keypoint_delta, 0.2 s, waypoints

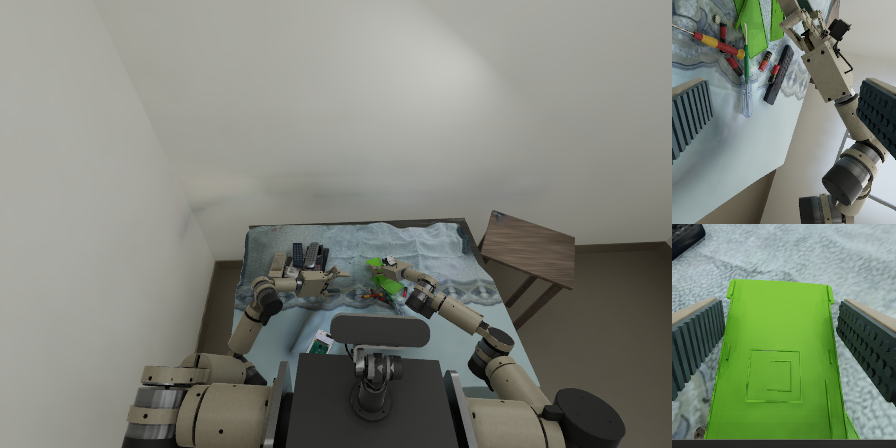R 188 1108 753, -44 62 64, 87 12 49, 62. L 45 992 592, 83 46 32, 37 -88 31, 74. Camera 1183, 1 75 66, 100 -2 0

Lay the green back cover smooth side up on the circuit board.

R500500500504500502496499498 L492491511496482514508494506
